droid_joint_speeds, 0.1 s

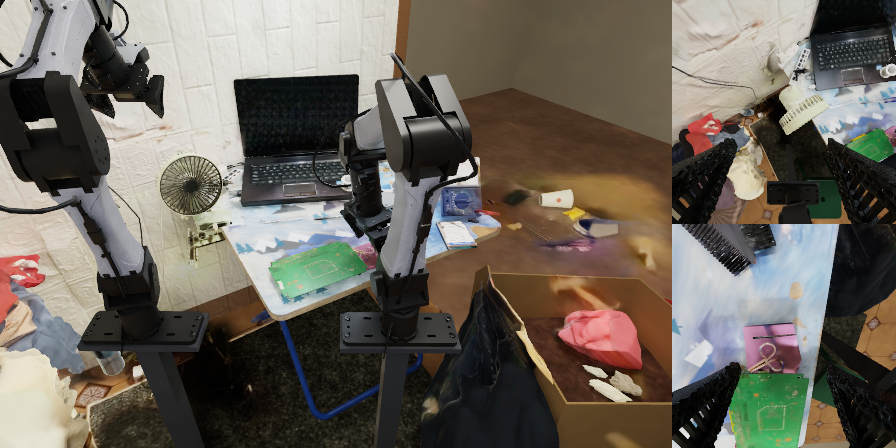R joints 15 82 46 -54 7 75, 211 -192 49, 2 -13 -99, -87 -50 5, 92. L joints 11 77 99 -84 6 10, 275 270 317, 47 0 -88, 0 -100 0, 94. Camera -518 -122 625, 81 1 -59, 1 -100 0

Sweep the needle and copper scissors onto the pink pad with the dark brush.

[0.00, 0.05, -0.09, 0.15, -0.01, -0.01, 0.00, 0.00, 0.00, 0.00, 0.00, 0.00, 0.00, 0.00]
